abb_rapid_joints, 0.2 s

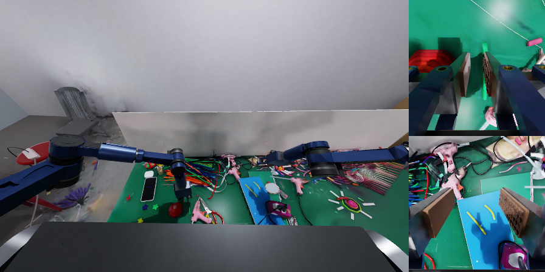R joints -26 20 -127 -137 -49 -84, 449 -329 218, 42 11 -90, -8 -98 -16, 52. L joints 24 83 -67 107 -61 89, 322 105 28, 1 0 -100, 26 -97 1, 15. Torso joints 149. Base. Camera 16 -1 822, 74 0 -67, 1 -100 1
T_ROB_R: MoveAbsJ [-26.4,19.6,-127.3,-136.6,-48.5,-83.7], vmax, fine, tool0;
T_ROB_R: g_MoveTo 51.7;
T_ROB_L: MoveAbsJ [24.0,83.4,-67.4,107.3,-61.3,89.0], vmax, fine, tool0;
T_ROB_L: g_MoveTo 15.3;
Set_torso [149.0];
Set_base [0.0,0.0,0.0];

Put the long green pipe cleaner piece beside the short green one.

T_ROB_R: g_MoveTo 52.3;
T_ROB_L: MoveAbsJ [24.2,84.8,-67.0,107.9,-61.4,87.5], vmax, fine, tool0;
T_ROB_L: g_MoveTo 14.6;
Set_base [0.1,0.0,0.0];
